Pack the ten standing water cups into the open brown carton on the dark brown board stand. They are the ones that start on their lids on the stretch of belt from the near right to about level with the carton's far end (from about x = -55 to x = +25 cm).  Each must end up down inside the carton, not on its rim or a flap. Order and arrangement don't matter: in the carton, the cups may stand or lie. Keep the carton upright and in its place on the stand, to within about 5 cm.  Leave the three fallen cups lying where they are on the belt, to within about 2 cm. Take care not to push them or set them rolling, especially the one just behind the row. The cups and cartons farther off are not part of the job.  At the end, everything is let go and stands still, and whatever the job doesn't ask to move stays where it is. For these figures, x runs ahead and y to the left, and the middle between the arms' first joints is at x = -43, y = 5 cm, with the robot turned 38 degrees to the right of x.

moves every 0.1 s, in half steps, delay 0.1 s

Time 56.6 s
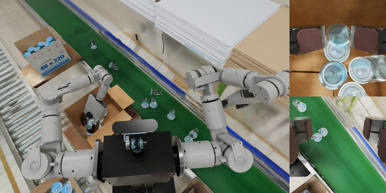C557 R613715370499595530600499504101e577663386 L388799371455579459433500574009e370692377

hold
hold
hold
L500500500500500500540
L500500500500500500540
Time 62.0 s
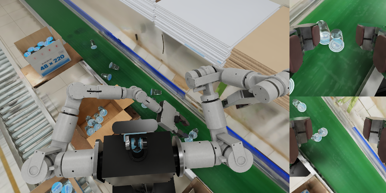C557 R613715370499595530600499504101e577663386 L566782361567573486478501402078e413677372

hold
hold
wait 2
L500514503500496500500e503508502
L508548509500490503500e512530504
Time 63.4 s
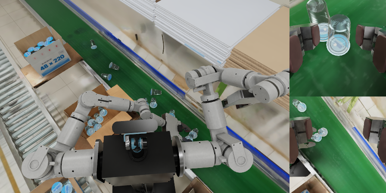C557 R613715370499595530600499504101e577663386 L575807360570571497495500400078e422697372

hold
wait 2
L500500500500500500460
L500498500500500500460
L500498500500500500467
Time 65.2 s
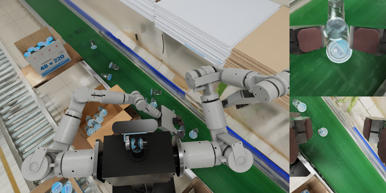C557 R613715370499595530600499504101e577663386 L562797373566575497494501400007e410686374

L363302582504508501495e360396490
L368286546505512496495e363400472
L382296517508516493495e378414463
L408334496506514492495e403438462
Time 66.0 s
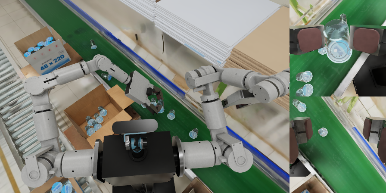C557 R613715370499595530600499504101e577663386 L522738386567574492481507402007e371660367

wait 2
L486500499500504500495e490504500
L442504504505510504495e464510498
L388508509510516507495e434514491
L341512508513524510495e409520481
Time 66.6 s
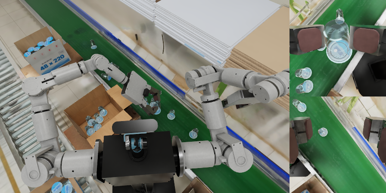C557 R613715370499595530600499504101e577663386 L514739385564576489474508404007e366661367

L305518503513528512495e393528472
L279524491510530513495e385536463
L270526480508532513495e383542452
L270528467506530512495e391544445
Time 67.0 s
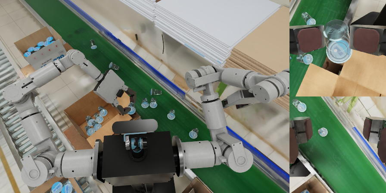C557 R613715370499595530600499504101e577663386 L470744384553583483451513414007e344667360

L286528454503526512495e402544441
L318524453501522508495e419538444
L364518458499518504495e440530453
L420510473498510503495e468518473
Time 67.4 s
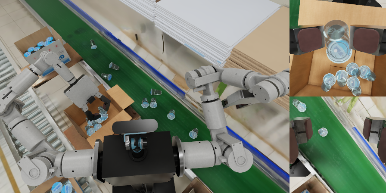C557 R613715370499595530600499504101e577663386 L427749374542587475434510426007e325675349

L473502490e490506490
L497500498
hold
hold
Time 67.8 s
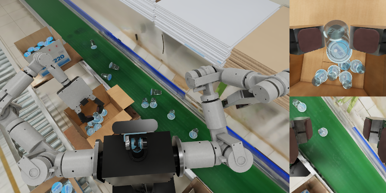C557 R613715370499595530600499504101e577663386 L420750372540588473432509427007e323679348

hold
L515548536e520512527
L541670608500506507495e567548583
L543774635499512514495e609584617
L528742586499512514495e592582587
L513612522500506507495e542542537
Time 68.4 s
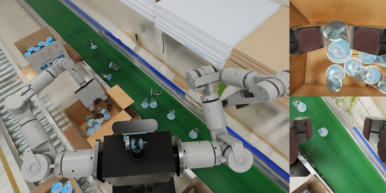C557 R613715370499595530600499504101e577663386 L426788393534590472427506432007e335687361

L504524498
hold
hold
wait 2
L500500500500500500540
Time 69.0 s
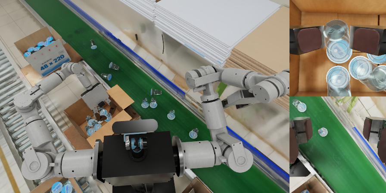C557 R613715370499595530600499504101e577663386 L428797394531591471426504433007e340692365

L500498500500500500540
L500498500500500500540
L500500500500500500532
L500500500500500500522
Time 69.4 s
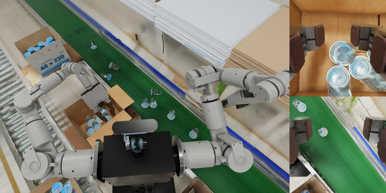C557 R613715370499595530600499504101e577663386 L428797394531591471426504433065e340692365

L500500500500500500505
hold
hold
hold
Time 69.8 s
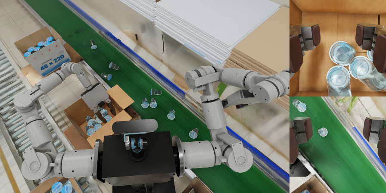C557 R613715370499595530600499504101e577663386 L428797394531591471426504433078e340692365

hold
hold
hold
hold
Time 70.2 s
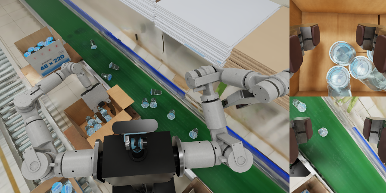C557 R613715370499595530600499504101e577663386 L428797394531591471426504433078e339691364

L511424498500494493500e482476484
L530258480504482478500e444428445
L528150446510480467500e416402409
L510286460510490480500e449442439
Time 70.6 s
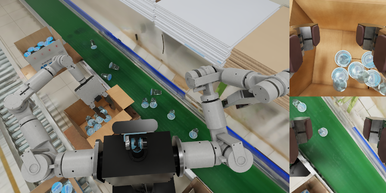C557 R613715370499595530600499504101e577663386 L432763390543587476433513427078e333684359

L498382469507496490500e472468461
L496436472e486484479
L500478493
hold
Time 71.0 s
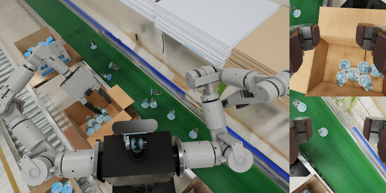C557 R613715370499595530600499504101e577663386 L432738383550584480436521426077e326675350

hold
hold
hold
hold
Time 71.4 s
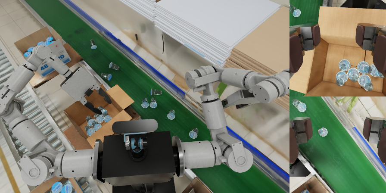C557 R613715370499595530600499504101e577663386 L432738383550584480436520426078e326676350

hold
L511504506e504500505
L544516521498494499500e522500521
L589532535496488499500e544502541
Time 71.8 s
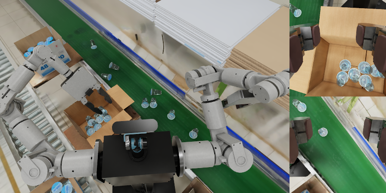C557 R613715370499595530600499504101e577663386 L434739385551584481437521425078e328676352

L630548543493486500500e571506561
L668564544490484497500e596512572
L701580539488480496500e615520577
L720590523487478498500e630530573
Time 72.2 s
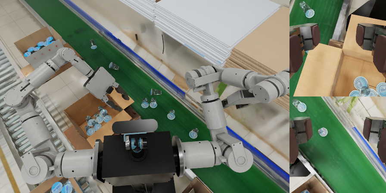C557 R613715370499595530600499504101e577663386 L465750395555582483449517416078e344678364

L738594504486476495500e643538565
L748596474484478491500e652546551
L740590450483480490500e651554536
L733582427483482490500e652556521
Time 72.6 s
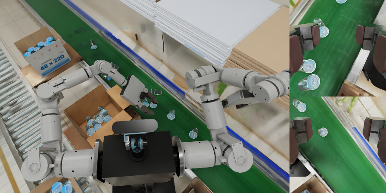C557 R613715370499595530600499504101e577663386 L517769396562577486467510406078e373686376

L711566413486484489500e639554505
L686552410486486489500e624548495
L647536415486490489500e600540487
L606524429489492492500e570530487
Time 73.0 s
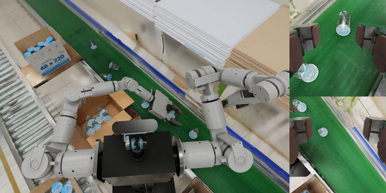C557 R613715370499595530600499504101e577663386 L560782380571569486480501402078e401696378

L560512453495496496500e542516491
L521504478e515506496
L504500495
hold
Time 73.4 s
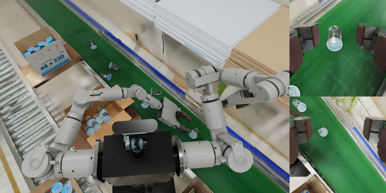C557 R613715370499595530600499504101e577663386 L571784371573567485482498402078e411700376

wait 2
L518534506500494500500e512524497
L555604507502484497500e544570485
L582638491502480494500e564598471
L569604472500488493500e554580471
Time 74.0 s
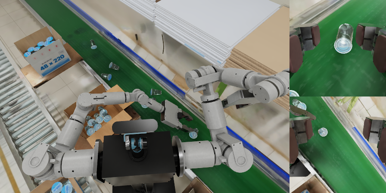C557 R613715370499595530600499504101e577663386 L579798375575566494491500400078e415708375

L531546478e525536484
L504512491
hold
hold
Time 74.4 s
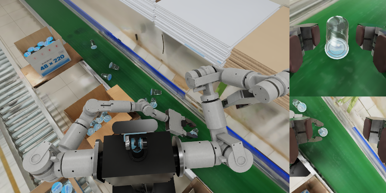C557 R613715370499595530600499504101e577663386 L586808370577564495494500400078e421717371

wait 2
L500500500500500500460
L500498500500500500460
L500498500500500500467
L500500500500500500477
L500500500500500500485
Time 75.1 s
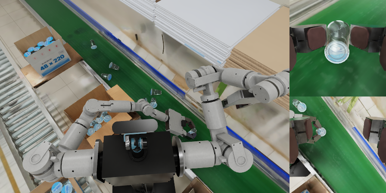C557 R613715370499595530600499504101e577663386 L586808370577564495494500400017e421717371

L500498500500500500494
L500500500500500500495
L500500500500500500495
L500500500500500500495
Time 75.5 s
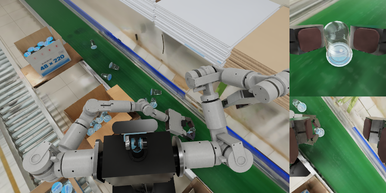C557 R613715370499595530600499504101e577663386 L586807370577564495494500400009e420716372

L485492514500500503495e491488506
L447470550500500507495e463466520
L403434589500500507495e423442532
L368390609500502507495e388420536
L346344605501506506495e368402529
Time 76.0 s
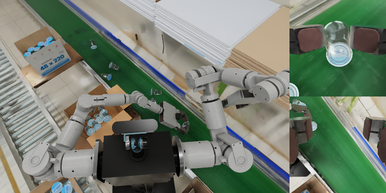C557 R613715370499595530600499504101e577663386 L570798382573568494493499400009e409707375

L339306584503508500495e356392512
L347290550505512494495e359394494
L363300519508514493495e376408482
L390336503508512493495e404430475
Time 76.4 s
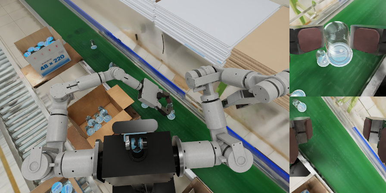C557 R613715370499595530600499504101e577663386 L538758396573567489485501401009e382687378

L435398496505508494495e442458481
L474462501e479484492
L496492502
hold
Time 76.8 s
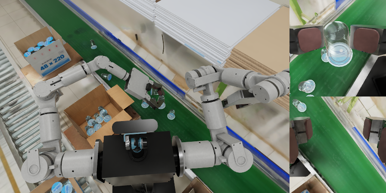C557 R613715370499595530600499504101e577663386 L525739395575565488480504402009e369678374

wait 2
L484502501502502501495e491498498
L439502501505506504495e463504492
L381506498506514505495e428516486
L332508496508520506495e399524474
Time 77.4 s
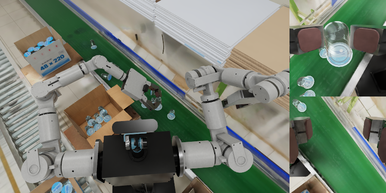C557 R613715370499595530600499504101e577663386 L517740393573567485475505403009e364679373

L290514490511522506495e378532459
L269520474512526507495e368538443
L258526458510526507495e373540429
L261528442507524508495e380540420
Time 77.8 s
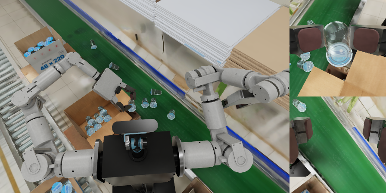C557 R613715370499595530600499504101e577663386 L471744389565573477456511411009e340686363

L279526434505522506495e394540415
L316522432505518504495e416534419
L359516441503512502495e438526433
L418508466500506503495e466514459
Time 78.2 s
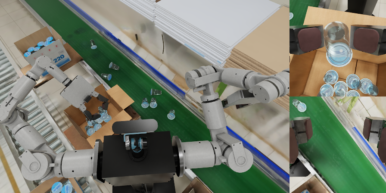C557 R613715370499595530600499504101e577663386 L426749374557576470442513420010e319693348

L471502488e490504487
L496500499
hold
hold
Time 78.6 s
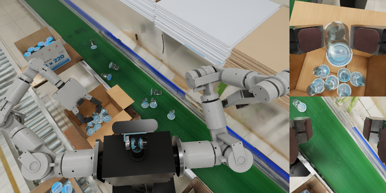C557 R613715370499595530600499504101e577663386 L419750371556577469440512421010e317696344

hold
L510558517501504506495e514510518
L526690545506514519495e547532558
L528782543508526529495e574552581
L514734515506526525495e566546565
L505602494502512511495e533524530
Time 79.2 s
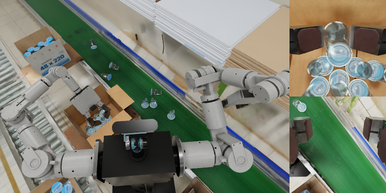C557 R613715370499595530600499504101e577663386 L423790379540585467429507430010e324701353

L501518496
hold
hold
hold
L501500498500500500540
